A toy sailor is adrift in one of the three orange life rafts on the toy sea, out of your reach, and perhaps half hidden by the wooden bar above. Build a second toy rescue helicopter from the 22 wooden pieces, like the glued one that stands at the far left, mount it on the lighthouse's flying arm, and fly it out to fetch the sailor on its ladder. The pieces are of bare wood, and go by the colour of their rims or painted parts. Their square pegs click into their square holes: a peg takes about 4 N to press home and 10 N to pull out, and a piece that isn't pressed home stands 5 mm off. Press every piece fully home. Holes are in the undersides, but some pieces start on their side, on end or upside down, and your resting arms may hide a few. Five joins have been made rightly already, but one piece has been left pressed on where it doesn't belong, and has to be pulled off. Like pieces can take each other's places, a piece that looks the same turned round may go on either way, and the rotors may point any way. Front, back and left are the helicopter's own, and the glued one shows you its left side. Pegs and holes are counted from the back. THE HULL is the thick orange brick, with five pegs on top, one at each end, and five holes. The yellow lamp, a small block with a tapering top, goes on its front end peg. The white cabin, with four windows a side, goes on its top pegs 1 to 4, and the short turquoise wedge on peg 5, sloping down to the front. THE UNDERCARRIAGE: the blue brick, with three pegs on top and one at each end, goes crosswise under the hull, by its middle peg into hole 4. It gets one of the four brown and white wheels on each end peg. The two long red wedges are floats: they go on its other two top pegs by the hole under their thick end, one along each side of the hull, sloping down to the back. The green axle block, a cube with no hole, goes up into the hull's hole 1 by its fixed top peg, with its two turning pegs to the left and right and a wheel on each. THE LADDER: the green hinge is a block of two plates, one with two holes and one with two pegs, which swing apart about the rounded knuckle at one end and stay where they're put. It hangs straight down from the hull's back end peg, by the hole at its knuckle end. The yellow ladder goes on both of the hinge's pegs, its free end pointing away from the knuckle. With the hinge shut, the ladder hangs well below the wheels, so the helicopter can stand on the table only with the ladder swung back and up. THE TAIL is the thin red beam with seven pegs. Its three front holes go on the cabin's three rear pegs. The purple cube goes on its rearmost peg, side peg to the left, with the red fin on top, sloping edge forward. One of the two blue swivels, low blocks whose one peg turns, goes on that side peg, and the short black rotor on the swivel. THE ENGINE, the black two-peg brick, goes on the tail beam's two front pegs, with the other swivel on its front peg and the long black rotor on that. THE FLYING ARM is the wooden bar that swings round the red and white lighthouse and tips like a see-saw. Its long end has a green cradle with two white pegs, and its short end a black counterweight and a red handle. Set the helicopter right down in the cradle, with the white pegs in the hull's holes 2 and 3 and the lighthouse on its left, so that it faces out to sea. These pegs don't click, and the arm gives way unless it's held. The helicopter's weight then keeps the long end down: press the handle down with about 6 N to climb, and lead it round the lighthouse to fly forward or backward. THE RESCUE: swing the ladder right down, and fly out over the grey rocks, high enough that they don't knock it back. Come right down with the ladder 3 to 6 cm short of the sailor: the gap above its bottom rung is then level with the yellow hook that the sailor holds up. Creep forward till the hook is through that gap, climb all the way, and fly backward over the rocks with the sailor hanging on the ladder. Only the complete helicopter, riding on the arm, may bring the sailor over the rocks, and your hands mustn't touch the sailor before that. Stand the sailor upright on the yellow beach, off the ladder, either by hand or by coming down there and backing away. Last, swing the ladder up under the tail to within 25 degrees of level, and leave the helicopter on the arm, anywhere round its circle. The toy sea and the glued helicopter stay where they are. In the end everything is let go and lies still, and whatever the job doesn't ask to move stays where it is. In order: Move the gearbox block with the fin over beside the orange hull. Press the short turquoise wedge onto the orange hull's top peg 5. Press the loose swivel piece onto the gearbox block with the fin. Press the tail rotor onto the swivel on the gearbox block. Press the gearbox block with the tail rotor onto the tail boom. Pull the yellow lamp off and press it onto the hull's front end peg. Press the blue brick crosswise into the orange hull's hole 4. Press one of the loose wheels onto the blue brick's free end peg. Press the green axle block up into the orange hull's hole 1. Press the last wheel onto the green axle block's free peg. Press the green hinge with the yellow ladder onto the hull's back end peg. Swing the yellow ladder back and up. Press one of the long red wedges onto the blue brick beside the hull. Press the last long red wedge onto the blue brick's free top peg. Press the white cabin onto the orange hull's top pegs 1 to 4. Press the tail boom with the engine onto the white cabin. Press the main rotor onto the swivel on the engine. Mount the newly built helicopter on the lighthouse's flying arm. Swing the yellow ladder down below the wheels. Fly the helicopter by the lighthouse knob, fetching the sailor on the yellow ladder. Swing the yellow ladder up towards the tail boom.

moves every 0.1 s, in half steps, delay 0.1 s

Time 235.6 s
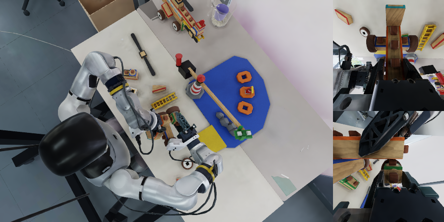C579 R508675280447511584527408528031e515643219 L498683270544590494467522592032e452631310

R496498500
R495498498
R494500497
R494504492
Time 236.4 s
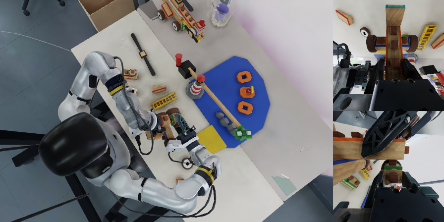C579 R508675279448512585525408529031e514643218 L498683270544590494468522592032e453631310

R497488511
R491500509
R490506507
R488512502
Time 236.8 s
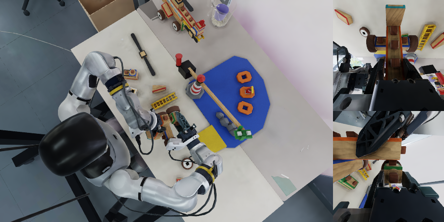C579 R507674280448511585526408528031e514642218 L498683270544590494467522592032e452631310

R487516498
R489512492
R492510489
R496504488
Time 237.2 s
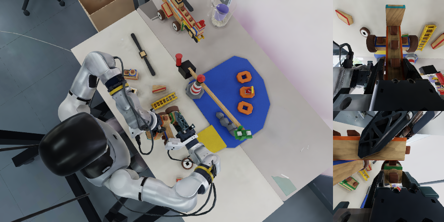C579 R507675280449511585526408527031e514643218 L498683270544590494468522592032e452631310

R499496489
R499488494
R501484497
R496492505
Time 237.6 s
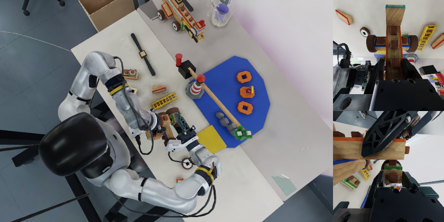C579 R508675279448512585526408528031e514643218 L498683270544590494467522592032e452631310

R491500509
R491502509
R492502506
R494500501
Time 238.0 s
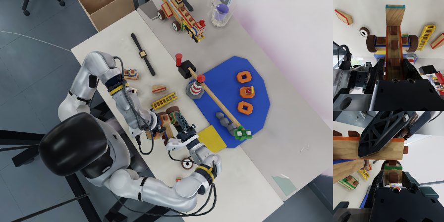C579 R507675280448511585526408528031e514642218 L498683270543590494467522592032e452631310

R496498500
R496498500
R496498500
hold
R502500499
R506500499
R514504501
